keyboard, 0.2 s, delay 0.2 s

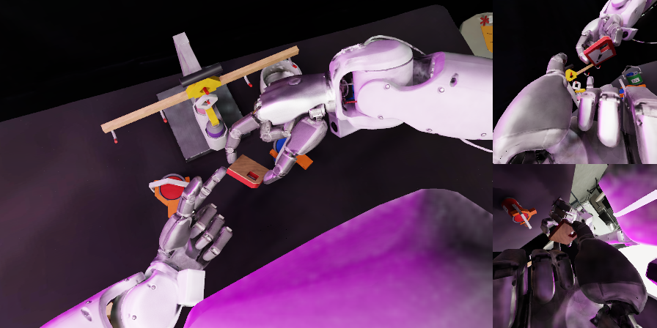R 12 571 196, -40 66 -63, 85 0 -53, 47, tips -46 -69 196, -44 -132 201, -24 -81 96, -2 -80 90, 17 -88 80. L -50 581 173, 49 -62 61, 42 78 46, 65, tips -50 61 189, -50 142 195, -24 86 93, -4 87 86, 15 92 76. Camera 795, 0 94 33, 100 0 0

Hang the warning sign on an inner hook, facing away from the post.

R> x9 L> d8 f4 s4 i4 q1 l1 z3
